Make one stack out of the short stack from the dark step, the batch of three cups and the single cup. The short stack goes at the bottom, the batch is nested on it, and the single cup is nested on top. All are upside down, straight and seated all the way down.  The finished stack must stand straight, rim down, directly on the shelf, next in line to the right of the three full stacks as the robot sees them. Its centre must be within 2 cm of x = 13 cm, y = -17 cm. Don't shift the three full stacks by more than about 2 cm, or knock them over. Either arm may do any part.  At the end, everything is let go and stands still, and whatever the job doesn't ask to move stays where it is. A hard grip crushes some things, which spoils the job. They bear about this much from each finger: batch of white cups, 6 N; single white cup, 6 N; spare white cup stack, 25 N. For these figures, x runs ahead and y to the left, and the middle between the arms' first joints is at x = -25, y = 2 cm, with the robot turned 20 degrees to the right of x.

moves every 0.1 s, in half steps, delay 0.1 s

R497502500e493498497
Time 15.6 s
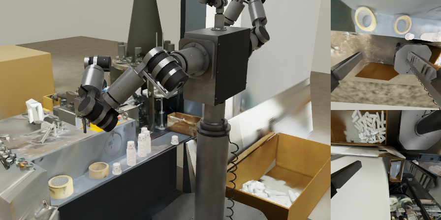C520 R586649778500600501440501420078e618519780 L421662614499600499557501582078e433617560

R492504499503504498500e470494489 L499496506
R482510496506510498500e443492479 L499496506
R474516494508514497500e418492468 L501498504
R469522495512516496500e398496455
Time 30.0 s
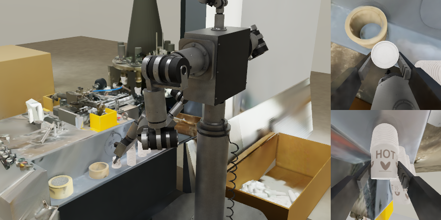C520 R483722724435571472540500408037e553609750 L441722651453587516534501594037e487657576

R501506502
R500504500
R500504500
R500506500
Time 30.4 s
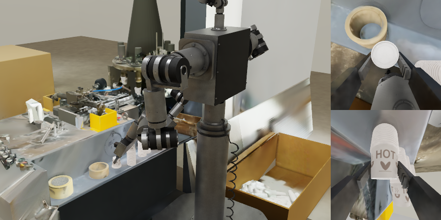C520 R483723724435571472540500408037e553610750 L441722651453587516534501594037e487657576

R500506500
R502506499
R502504499
R500504500
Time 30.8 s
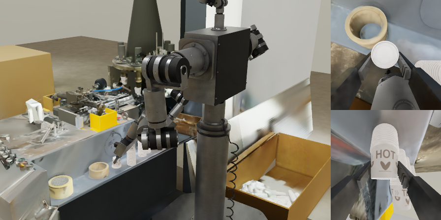C520 R483724724435571472540500408037e554611749 L441722651453587516534501594037e487657576

hold
hold
hold
hold
R501500502500500500523
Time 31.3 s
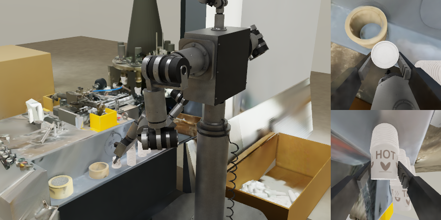C520 R483724724435570471540500408037e554612749 L441722651453587516534501594037e487657576

R500502500500500500523
R500502500500500500505
hold
hold
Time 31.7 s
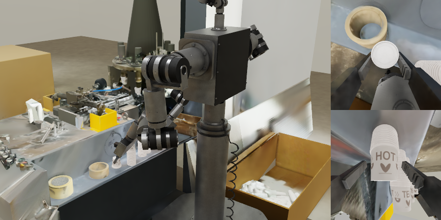C520 R483725724435571472540500408060e554611749 L441722651453587516534501594037e487657576

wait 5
R504494499e497492502
R513484501e491476509
R522472506499498498500e488460514
R525464514e487452517
R520464518501502502500e489456515
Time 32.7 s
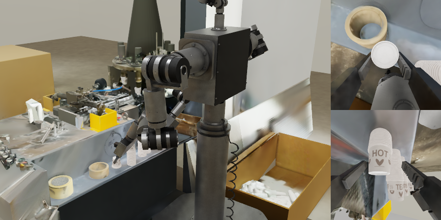C520 R488721724436571470542499409060e552606751 L441722651453587516534501594037e487657576

R512474516e494470509
R503488508e497488502
hold
hold
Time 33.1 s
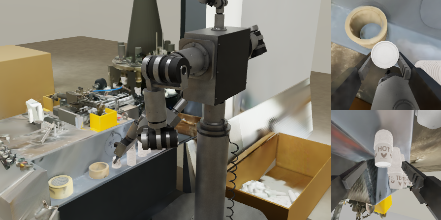C520 R490716726436571471541500409060e551601753 L441722651453587516534501594037e487657576

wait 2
L501492504502502499500e497500500
L500474520504508495500e491498504
L501450539506516491500e485494513
L501428553509522489500e478492518
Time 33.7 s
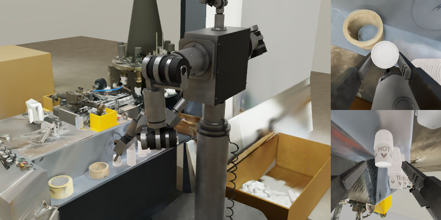C520 R490716726436571471541500409060e551601753 L441718654456588520539498592037e486657577

L507416561513528488500e477490519
L514410561516532491500e477490519
L516412553515532494500e477490516
L515426541512528496500e483492514
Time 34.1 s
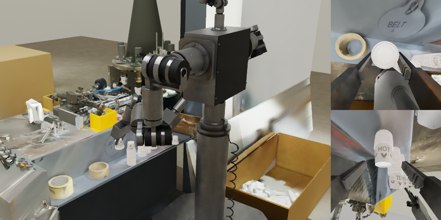C520 R490716726436571471541500409060e551601753 L443700667470588537558487580037e481655580

L510454525509516499500e490494510
L503482508504506499500e497498502
hold
hold
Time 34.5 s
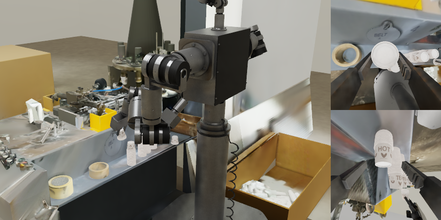C520 R490716726436571471541500409060e551601753 L445691671475586545567482572037e479654582

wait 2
L507500510498506501500e499498508
L526498536497522502500e496492525
L547492562496540508500e493486542
L563486580495554511500e490480554
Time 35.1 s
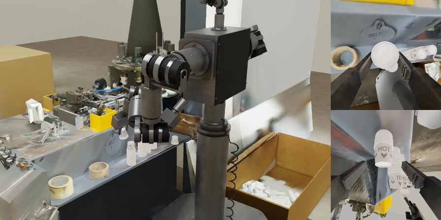C520 R490716726436571471541500409060e551601753 L449691676479586546575485564037e478653586

L573484588495562514500e488474563
L574480582496560515500e490472561
L567480570498554514500e493472555
L553482553498544511500e494476544
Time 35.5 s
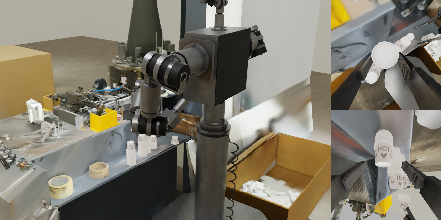C520 R490716726436571471541500409060e551601753 L464688694492587549597496524037e476648598

L532488531499526508500e497484527
L511494512500510503500e497494510
hold
hold
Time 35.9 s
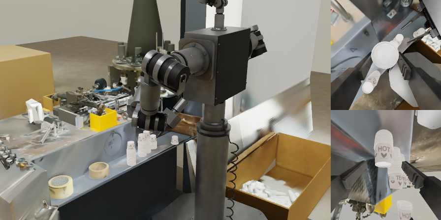C520 R490716726436571471541500409060e551600753 L470686699496587549600500507037e476644603

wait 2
R490484490e494486499
R465438461497494502500e486454498
R440388427495486506500e481420494
R435360406495480511500e481404491
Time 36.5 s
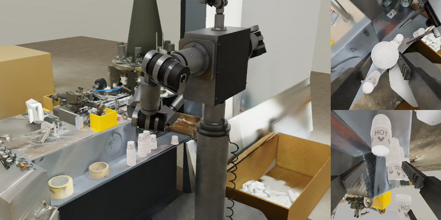C520 R485707721436570468543499410060e549594753 L470686699496587549600500507037e476644603

R451368407497480512500e489412488
R473412438499486508500e496442491
R489464478500494503500e498476497
R498494497
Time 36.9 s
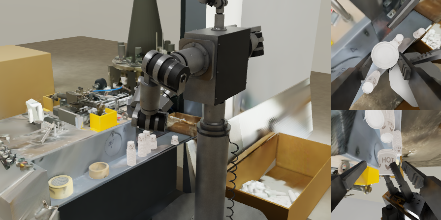C520 R476684705435564459554500416060e547578751 L470686699496587549600500507037e476644603

hold
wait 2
R496508495500500500506
R491514491500500500506
R492516489
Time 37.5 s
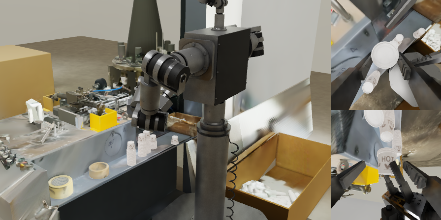C520 R475685704435564459554500416065e547579750 L470686699496587549600500507037e476644603

R493514490
R496512491
R496512491
R493510493
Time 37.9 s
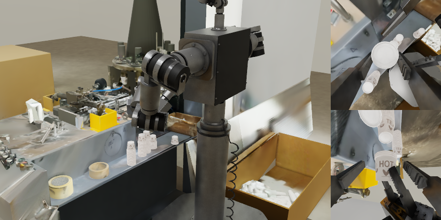C520 R474688702435564459554500416065e546582749 L470686699496587549600500507037e476644603

R494508495
R494506495
R494506495
R495506496
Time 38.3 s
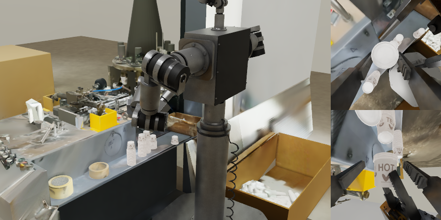C520 R472690701436564459554500416065e546585747 L470686699496587549600500507037e476644603

R496506495
R496504495
R498504497
R496504498
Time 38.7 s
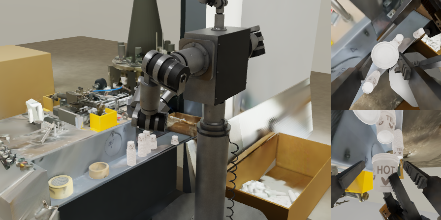C520 R471691701436564459554501416065e546586746 L470686699496587549600500507037e476644603

R496504498
R498504497
R498504497
R498502497e502510513
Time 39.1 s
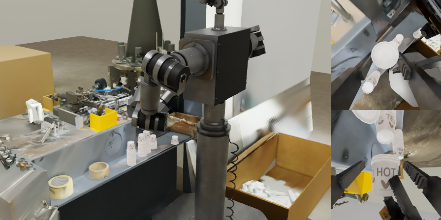C520 R470692700436564459554500416065e546587746 L470686699496587549600500507037e476644603

R498502497e503510515
R497504500
R497504500
R498504497
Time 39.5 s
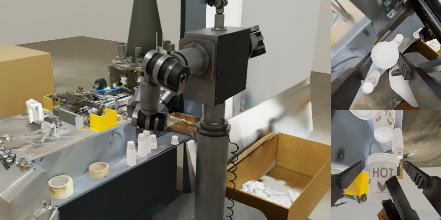C520 R470692699436564458555500416065e546589747 L470686699496587549600500507037e476644603

R498504497
R499504498
R499502498
Re503506510
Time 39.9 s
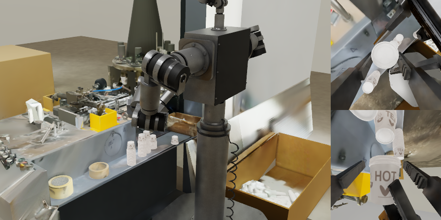C520 R469693699436564459554500416065e546590747 L470686699496587549600500507037e476644603

Re501506512
hold
hold
hold
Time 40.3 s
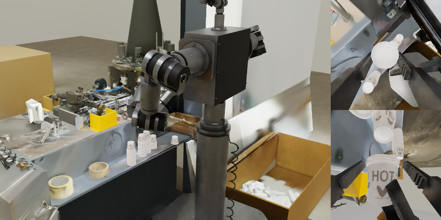C520 R469693698436564458555501416065e546591748 L470686699496587549600500507037e476644603

hold
R500500500500500500495
R500500500500500500495
R500500500500500500490
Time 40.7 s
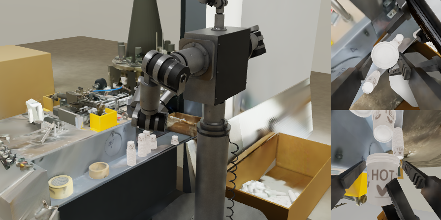C520 R469692698436564458555500416062e546591748 L470686699496587549600500507037e476644603

R500500500500500500490
R498500501500500500490
R500500500500500500493
hold
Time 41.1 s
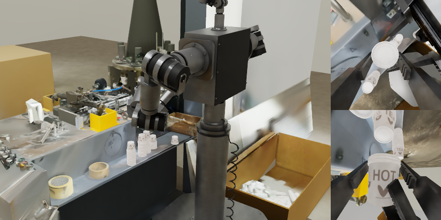C520 R469693698436564458555501416047e546591748 L470686699497587549600500506037e476644603

hold
hold
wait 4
L500500500500500500519
L500500500500500500519
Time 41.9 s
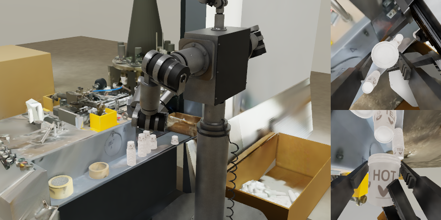C520 R469693698436564459555501416047e546591748 L470686699496587549600500507044e476644603

hold
hold
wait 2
L501490494
L502480489
